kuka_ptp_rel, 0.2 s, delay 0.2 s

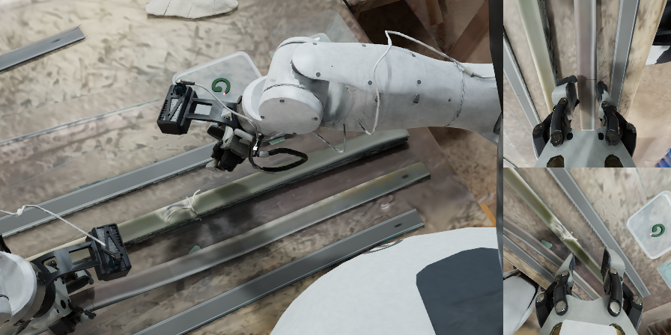R joints -17 -65 10 -96 -25 16 72, 421 14 115, 22 30 -93, 81 -58 1, 50. L joints 32 -10 -9 -116 46 -43 -35, 281 278 70, 1 -34 -94, -100 -4 1, 32. Camera 70 195 859, 37 -27 -89, -39 -91 11

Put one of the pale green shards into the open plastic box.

R: PTP_REL {A1 0.09, A2 -1.13, A3 -1.32, A4 -1.96, A5 -0.24, A6 -2.36, A7 0.37}
R: GRIP(50.2)
L: PTP_REL {A1 2.29, A2 0.49, A3 1.81, A4 -1.06, A5 4.77, A6 2.59, A7 2.84}
L: GRIP(22.3)
